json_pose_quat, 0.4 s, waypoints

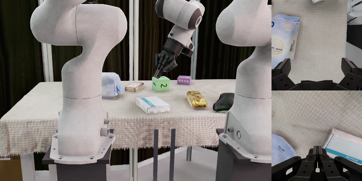R 408 -8 115, -11 49 -87, -80 -56 -21, 1. L 336 248 307, 1 -2 -100, -100 -1 -1, 85. Camera -817 114 375, 97 -2 -26, -2 -100 0
{"right": {"position": [0.408, -0.008, 0.115], "rotation": [0.201, -0.867, 0.426, 0.163], "gripper": 0.001}, "left": {"position": [0.336, 0.248, 0.307], "rotation": [0.006, 0.711, -0.704, 0.010], "gripper": 0.085}}

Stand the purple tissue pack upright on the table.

{"right": {"position": [0.419, 0.021, 0.113], "rotation": [0.232, -0.821, 0.486, 0.189], "gripper": 0.000}, "left": {"position": [0.368, 0.276, 0.276], "rotation": [0.033, 0.697, -0.716, 0.028], "gripper": 0.043}}
